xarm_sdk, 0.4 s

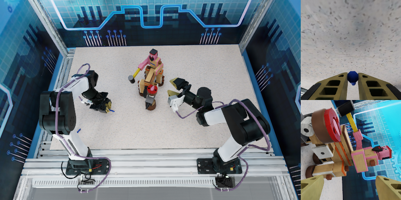R 348 -90 157, 64 76 -7, 22 -11 97, 64. L 286 234 47, -10 -36 -93, 94 -34 3, 12. Camera -165 -2 933, 49 1 -87, -1 -100 -2
right.set_servo_cartesian([348.0, -90.5, 157.4, 93.9, -13.8, 138.9])
right.set_gripper_position(588)
left.set_servo_cartesian([286.1, 234.0, 47.3, 178.0, 21.7, 69.5])
left.set_gripper_position(112)

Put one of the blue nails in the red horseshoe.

right.set_servo_cartesian([348.0, -90.7, 157.1, 94.0, -13.9, 138.8])
right.set_gripper_position(587)
left.set_servo_cartesian([273.8, 206.3, 97.5, 168.7, 12.1, 54.0])
left.set_gripper_position(79)
